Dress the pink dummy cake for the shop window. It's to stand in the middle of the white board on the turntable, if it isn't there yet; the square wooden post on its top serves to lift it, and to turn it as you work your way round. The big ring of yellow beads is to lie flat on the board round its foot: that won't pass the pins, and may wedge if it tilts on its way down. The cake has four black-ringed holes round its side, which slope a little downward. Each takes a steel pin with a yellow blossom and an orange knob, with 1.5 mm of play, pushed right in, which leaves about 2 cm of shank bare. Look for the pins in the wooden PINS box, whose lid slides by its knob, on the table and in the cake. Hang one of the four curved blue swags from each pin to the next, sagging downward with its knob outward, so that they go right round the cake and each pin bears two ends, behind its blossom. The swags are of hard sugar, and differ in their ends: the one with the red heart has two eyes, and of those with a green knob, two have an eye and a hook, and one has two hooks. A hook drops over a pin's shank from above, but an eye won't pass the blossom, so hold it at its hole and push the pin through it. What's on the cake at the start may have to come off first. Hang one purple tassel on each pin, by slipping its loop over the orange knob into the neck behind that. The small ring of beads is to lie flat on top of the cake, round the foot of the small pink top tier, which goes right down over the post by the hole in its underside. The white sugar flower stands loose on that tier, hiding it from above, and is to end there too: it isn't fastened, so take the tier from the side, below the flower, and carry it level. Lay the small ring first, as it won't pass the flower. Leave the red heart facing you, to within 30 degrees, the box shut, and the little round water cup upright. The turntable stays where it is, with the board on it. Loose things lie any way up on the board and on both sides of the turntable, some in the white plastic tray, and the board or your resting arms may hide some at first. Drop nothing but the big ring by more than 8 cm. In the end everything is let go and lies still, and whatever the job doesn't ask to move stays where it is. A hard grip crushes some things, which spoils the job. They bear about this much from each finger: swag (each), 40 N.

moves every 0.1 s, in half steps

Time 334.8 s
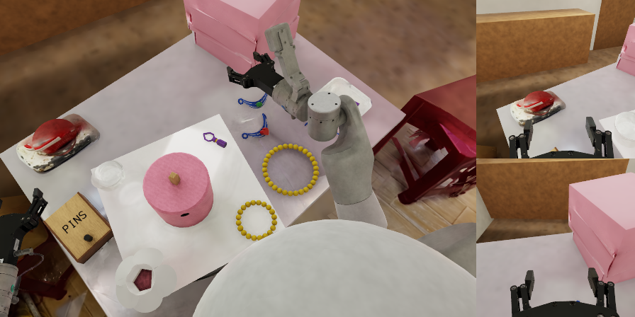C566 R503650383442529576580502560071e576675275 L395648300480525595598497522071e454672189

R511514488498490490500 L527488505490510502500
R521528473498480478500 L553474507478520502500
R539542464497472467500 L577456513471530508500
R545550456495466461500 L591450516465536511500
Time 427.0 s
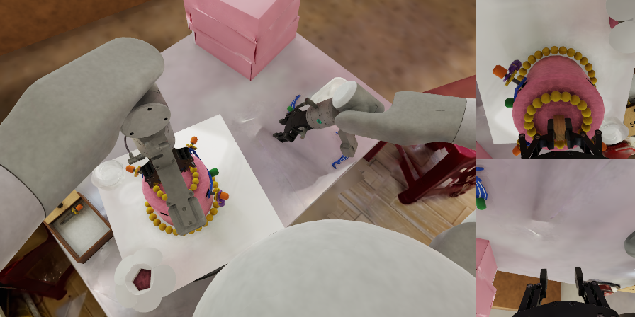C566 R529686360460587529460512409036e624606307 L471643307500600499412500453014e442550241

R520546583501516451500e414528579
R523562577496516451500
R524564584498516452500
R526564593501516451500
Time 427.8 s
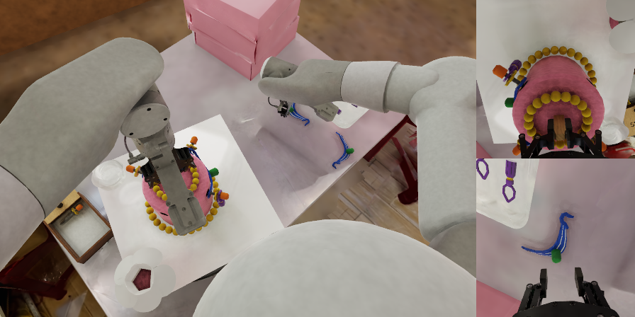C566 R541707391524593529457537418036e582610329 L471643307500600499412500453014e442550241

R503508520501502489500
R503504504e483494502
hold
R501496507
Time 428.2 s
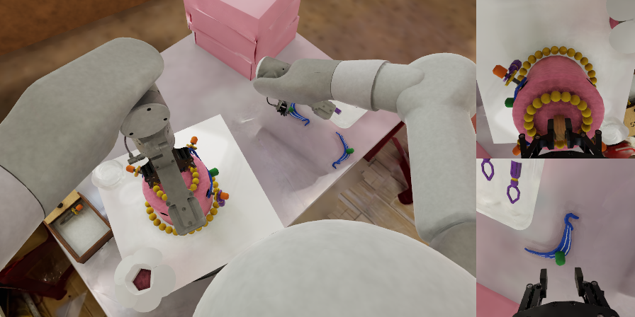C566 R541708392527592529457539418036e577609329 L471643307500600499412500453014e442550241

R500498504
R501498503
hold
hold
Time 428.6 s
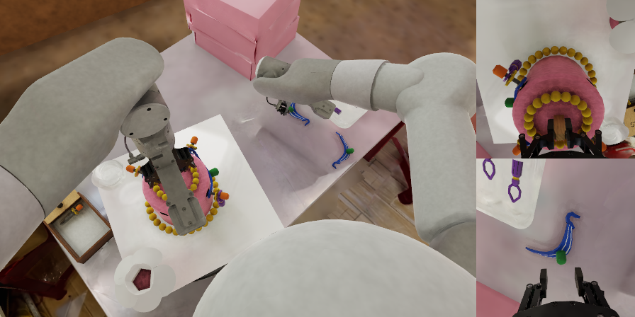C566 R541708392527592530457539418036e576610329 L471643307500600499412500453014e442550241

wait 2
R500524509 L500494500
R500544518501496498500 L500490500
R502542510 L499490502
R504534505e466502500 L495486504
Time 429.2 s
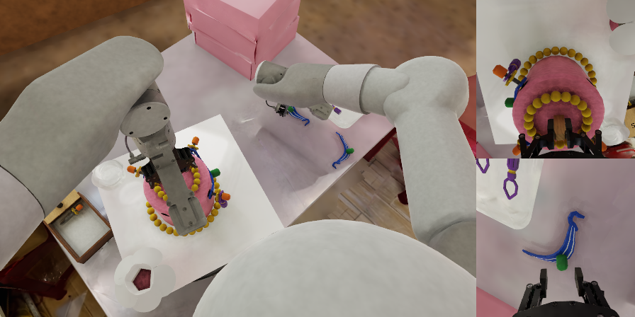C566 R541715394527591530459539418036e573612329 L472642307501600499412500453014e442549241

R508530506e469498500 L496484503
R509516514 L496486503
R504516509 L495490504501484503490
R506520505 L495494504501472503490
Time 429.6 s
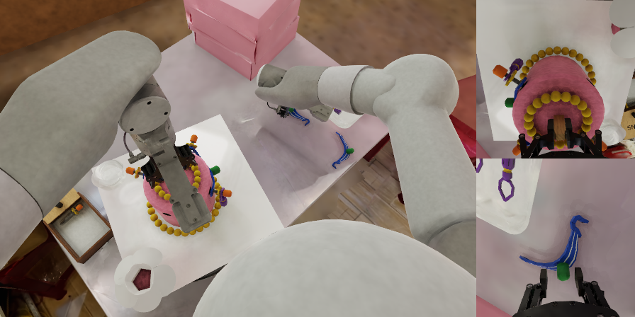C566 R543719396527591531459540418036e569612329 L472641307501600499415500447014e442549240

R504516500 L494496503501476503490
R503508499499500497469 L491498500501472503490
R500504500498500499469 L493498501501464503490
R501502498500500500480 L493498501500462504490e496502498
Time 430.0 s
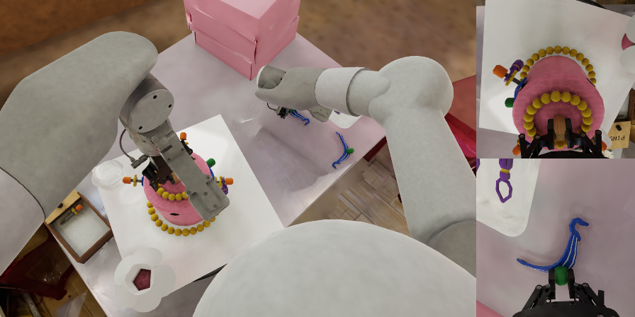C566 R543720397528591530459540418015e568613329 L472641307501600499430500429014e444547239

R501502498500500500491 L493498501500462504490e491504500
R501502498500500500491 L498498499500462500490
R501502498500500500491 L496496498500462500490
L491496500499462502490
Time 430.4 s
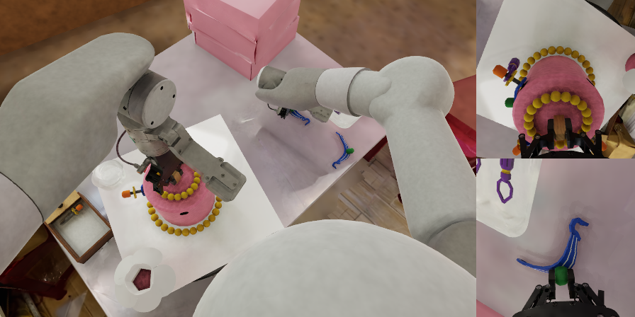C566 R543720397528591531459540418015e568613329 L472641307501600499453500412014e443548239

L493498501499460502490e494502499
L495498502501460503490e491506500
L498498499500462500490
L498498499500462500490
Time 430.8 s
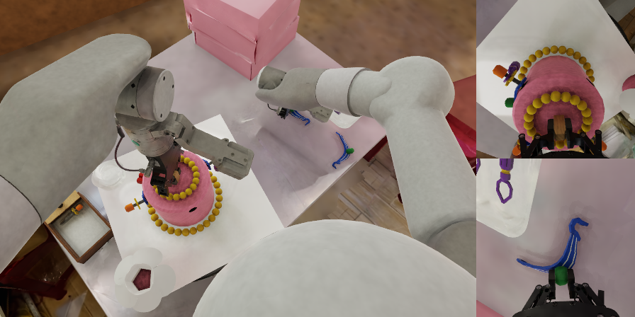C566 R543720396528591531459540418015e568613329 L472641307501600499480499402014e442548239

L496498500499462502490
L493498501501462503490e493504501
L495498502501462503490e488508501
L499498502500462500490
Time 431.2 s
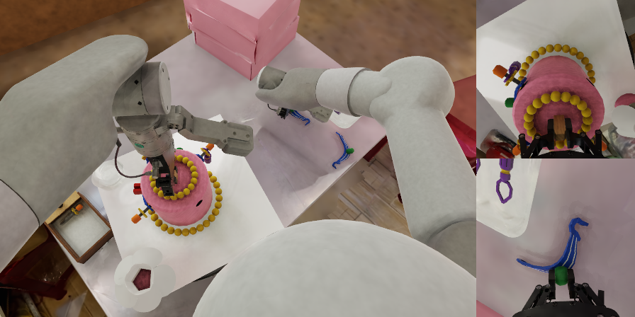C566 R543720396528591531459540418015e568613329 L471641307501600499509499400014e442548239

L501498498500462500490
L497496501500462500490
L497496501500462500490
L496498503501460503490e485510503
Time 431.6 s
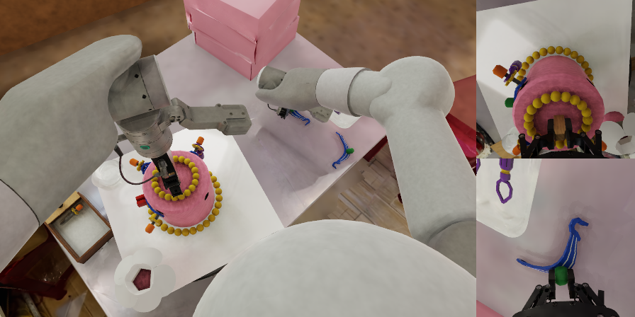C566 R543720396528591531459540418015e568613329 L471641306501600499537499407014e441548239

L495496502501462503490e485510503
L503500499499480497490
L500504500
L496510503
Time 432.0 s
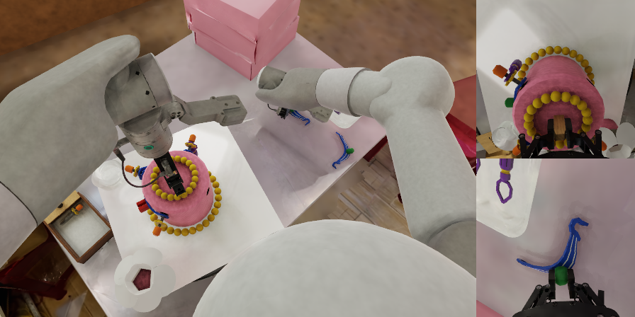C566 R543720396528591531459540418015e568613329 L471641306501600499548499412014e440550240

L497512501
L498506499
L498500499500498500519
L498498499500498500519
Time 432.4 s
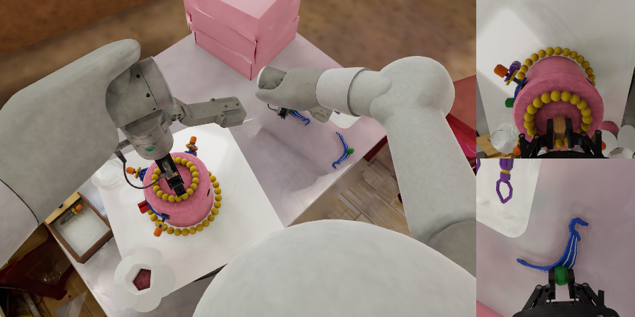C566 R543720396528591531459540418015e568613329 L471643307501600499549499413016e439551240

L497500501499500502516
hold
L497502496
L497502496
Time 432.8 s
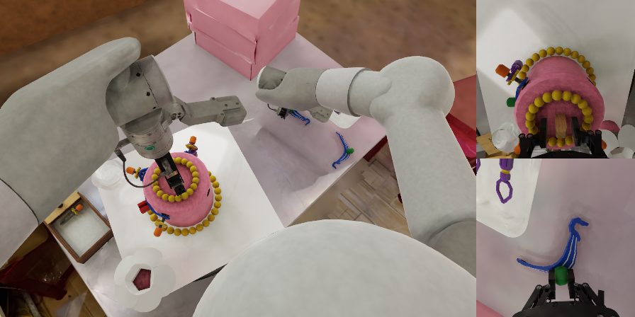C566 R543720396528591531459540418015e568613329 L471642307501600500549499413032e439550240

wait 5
R500478500 L500482500
R500456500 L500464500
R497436510 L494448503504498500500
R497430514 L486444502505498498500
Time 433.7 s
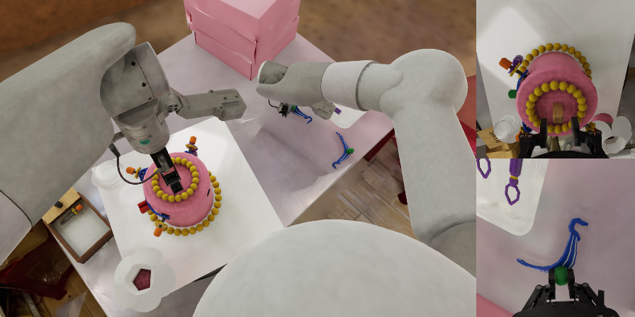C566 R544713395528591529460539417015e571609330 L471635306500600499549499413032e439548236

R498454512 L442472495516494495500
R498478512 L402502490523490494500
R498490508e489486499 L388526480522488491486
R498490508e488486501 L392538482525490491486e388576412
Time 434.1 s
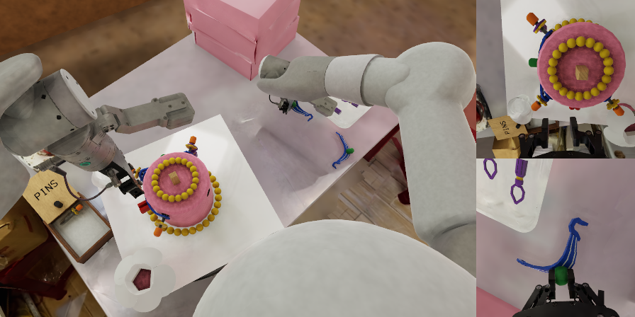C566 R543711395528592529459538417015e571606330 L451636304503599516554512417024e426553222

R498486512 L399558486522490491491e391598423
R497490510 L414574492520490488500
R500494504 L420586494518494491500
R502496505 L417594495517492493500
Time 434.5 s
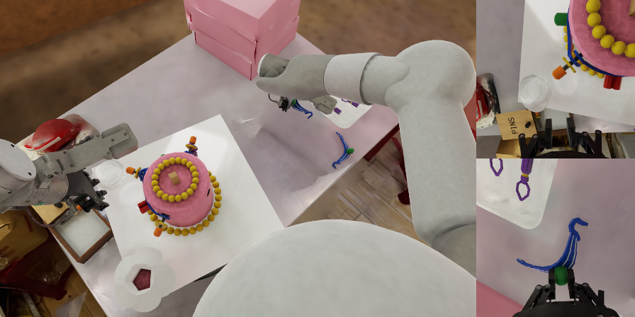C566 R543709396528591530459540418015e571605330 L431651304506595531559522422019e410570209

L421598495517492493500e450610449
L423600496517492493500e458614451
L431602498516492490500
L426602500514494494500
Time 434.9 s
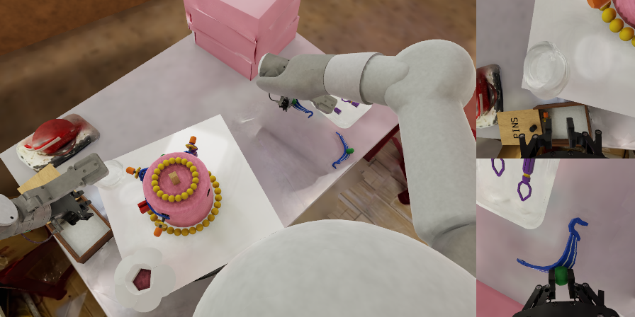C566 R543709396528591530459540418015e571605330 L415671305507589544562531428019e403588201

L426608500513494496500e489568483
L428610501515494497500e491568491
L432612501515494497500
L428612499513494498500
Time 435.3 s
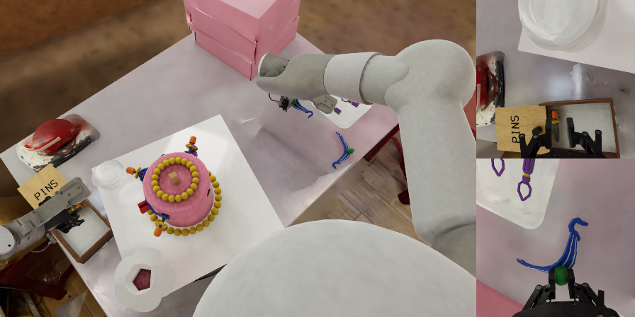C566 R543709396528591530459540418015e571605330 L401692307507583555565538434019e402600200

L438602497510496498500
L445592496510496498500e498548526
L461568498507498499500e500542518
L474548498504498497500
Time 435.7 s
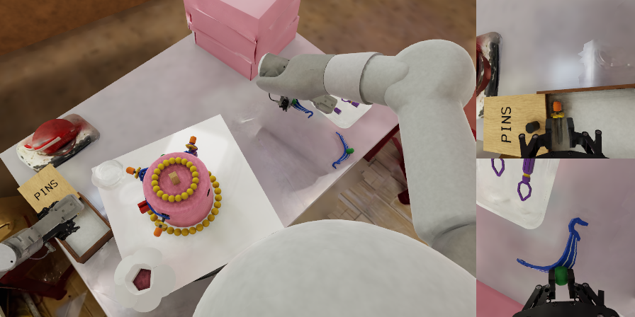C566 R543709396528591530459540418015e571605330 L391708306507579561566542438019e401607205

L487520502
L496506500
hold
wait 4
L502516514
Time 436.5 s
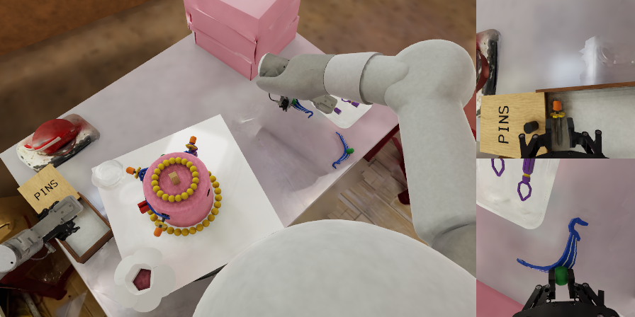C566 R543709396528591530459540418015e571605330 L390710307507579561567542439019e401608207

L502530526
L507532526
L503520515
L501516512
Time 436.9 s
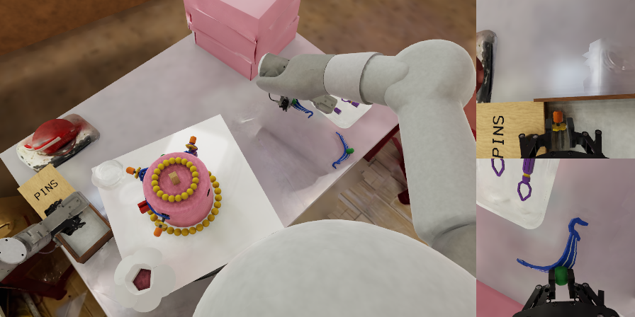C566 R543709396528591530459540418015e571605330 L390715311507579561567542439019e402611213

L500516513
L502516513
L502512510
L501510507
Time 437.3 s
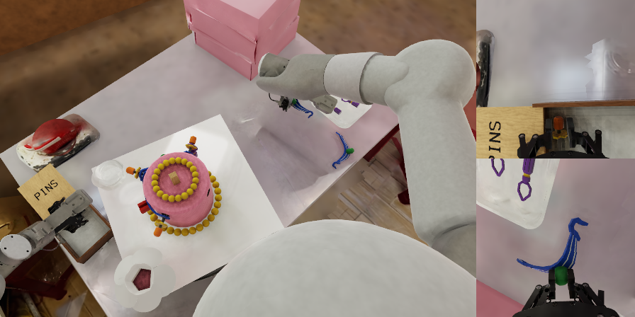C566 R543709396528591530459540418015e571605330 L391718313507579561567542439019e402613216

L502510510
L502510510
L502510510
L499506506
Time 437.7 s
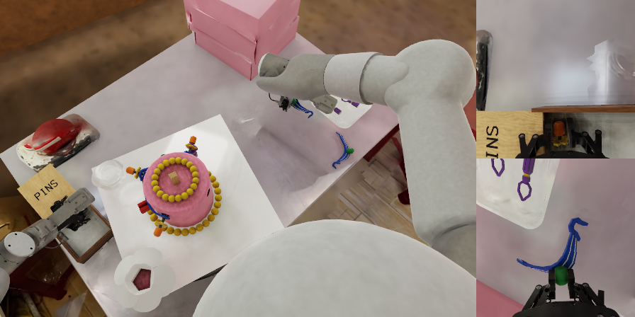C566 R543709396528591530459540418015e571605330 L391719315507579561567542439019e403614218

L501502503500500500481
L500502500500500500481
L500500500500500500488
L502500501499500502488
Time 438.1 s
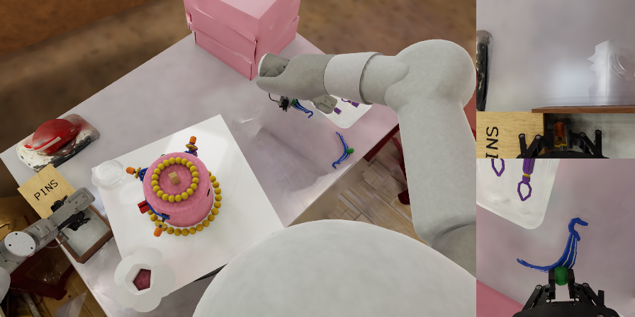C566 R543709396528591530459540418015e571605330 L391720315507579561567542439013e403614218

L500500500499500502488
L500500500
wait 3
R490472484497512510490 L505484494
R481446467495524518490 L514466487
